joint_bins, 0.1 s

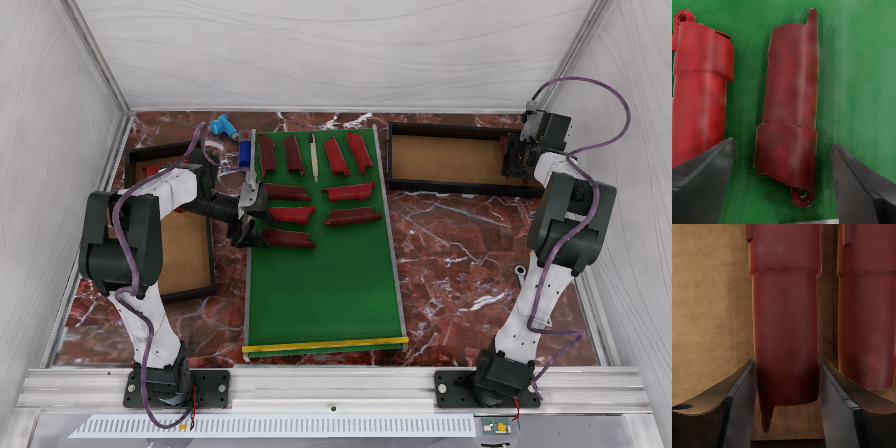R joints -18 124 88 -10 -9 -8, 528 -452 38, 70 -6 -71, -10 -100 -1, 37. L joints -6 108 68 -47 62 87, 323 143 71, -6 -88 -47, -100 8 -1, 58. Camera -182 6 952, 51 -1 -86, 0 -100 1

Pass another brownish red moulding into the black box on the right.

128 128 128 128 128 128 47 128 128 128 129 128 128 164
